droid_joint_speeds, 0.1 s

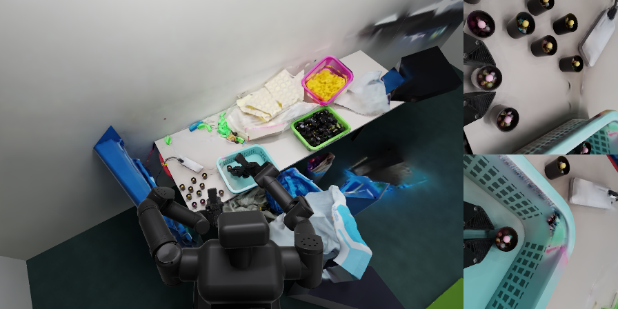R joints -45 -13 49 -62 -15 37 33, 596 22 26, 34 58 -74, 86 -51 0, 11. L joints 105 148 44 -115 106 -44 74, 405 136 26, 65 14 -75, 21 -98 1, 33. Camera -103 25 1388, 51 0 -86, 1 -100 0

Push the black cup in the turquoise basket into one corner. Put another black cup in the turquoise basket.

[-0.18, 0.07, 0.24, 0.21, -0.21, -0.08, -0.11, 0.91, 0.00, 0.06, -0.02, 0.01, 0.01, -0.04, 0.09, 0.82]
